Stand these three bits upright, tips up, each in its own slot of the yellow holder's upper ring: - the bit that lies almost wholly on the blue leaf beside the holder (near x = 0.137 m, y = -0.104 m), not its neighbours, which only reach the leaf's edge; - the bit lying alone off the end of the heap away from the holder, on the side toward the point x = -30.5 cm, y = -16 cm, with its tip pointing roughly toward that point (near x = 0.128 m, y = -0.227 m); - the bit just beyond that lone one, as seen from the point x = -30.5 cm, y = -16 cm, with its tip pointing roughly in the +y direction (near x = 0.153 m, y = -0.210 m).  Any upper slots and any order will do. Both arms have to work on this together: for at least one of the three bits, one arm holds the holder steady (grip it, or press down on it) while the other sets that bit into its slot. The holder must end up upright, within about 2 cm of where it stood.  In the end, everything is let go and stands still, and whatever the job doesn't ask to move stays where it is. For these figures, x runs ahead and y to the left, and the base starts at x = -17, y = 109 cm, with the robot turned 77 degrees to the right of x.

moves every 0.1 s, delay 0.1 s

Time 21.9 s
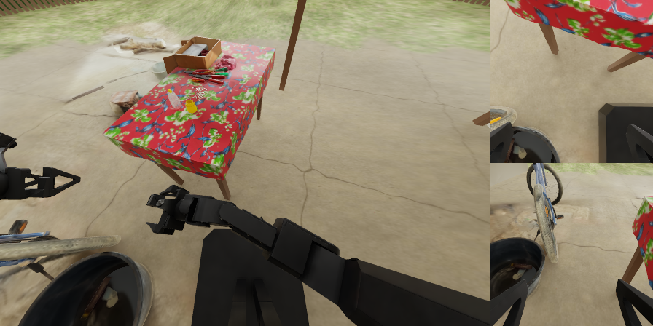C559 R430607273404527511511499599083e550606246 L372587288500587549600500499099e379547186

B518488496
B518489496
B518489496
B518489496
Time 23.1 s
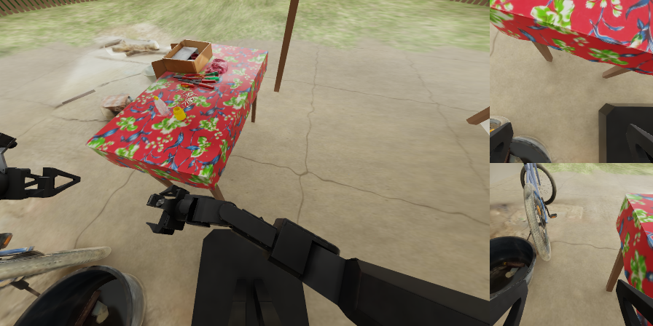C559 R430607273404527511511499599083e550606246 L372587288500587549600500499099e379547186

B518489497
B518489496
B518489496
B518489496
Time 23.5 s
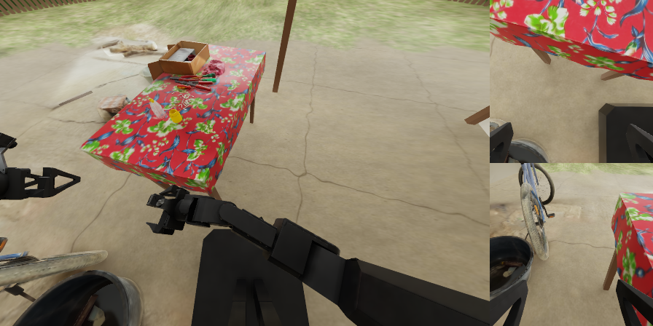C559 R430607273404527511511499599083e550606246 L372587288500587549600500499099e379547186

B517489496
B517489497
B517489497
B518488496
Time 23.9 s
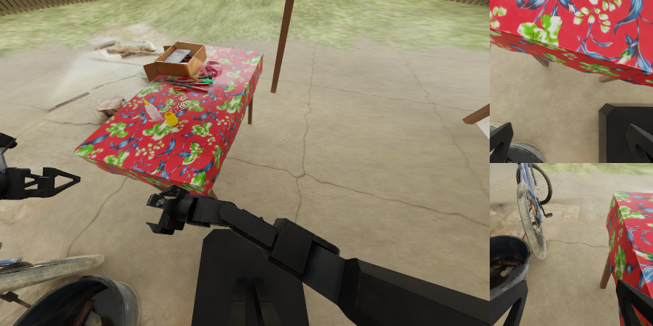C559 R430607273404527511511499599083e550606246 L372587288500587549600500499099e379547187

B518488496
B518488496
B518489496
B518489497
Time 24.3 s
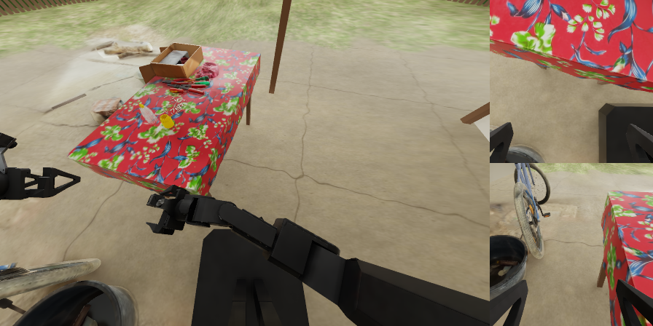C559 R430607273404527511511499599083e550606246 L372587288500587549600500499099e379547186

B518489497
B518489497
B518489496
B518489496
